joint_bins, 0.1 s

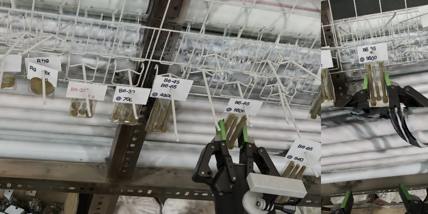R joints -6 -70 -43 -172 -13 157 -32, 352 -542 679, 82 2 -57, 1 -100 -2, 88. L joints 18 -62 -78 -128 63 139 -120, 315 -169 818, 97 0 26, 0 -100 -1, 31. Camera -273 186 1454, 68 -26 -69, -12 -96 25

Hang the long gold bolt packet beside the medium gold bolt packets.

128 128 128 128 128 128 128 255 127 128 129 128 127 127 129 0
